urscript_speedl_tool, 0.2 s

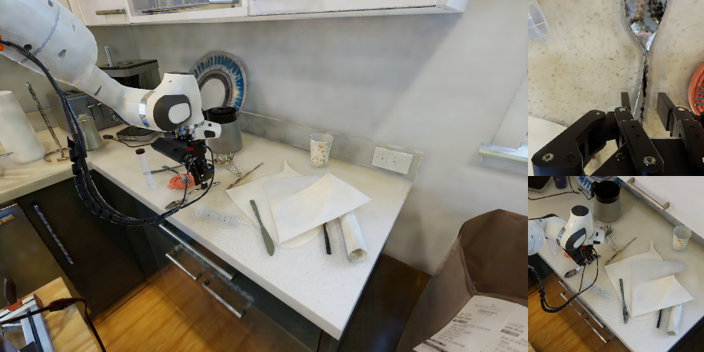R -220 443 679, 0 100 1, -76 -1 65, 32. Camera 475, -1 52 85, 100 2 0

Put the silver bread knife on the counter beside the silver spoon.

speedl(in_tool([-0.016, -0.156, -0.090, 0.01, 0.02, -1.01]), a=5)
rq_move(163)
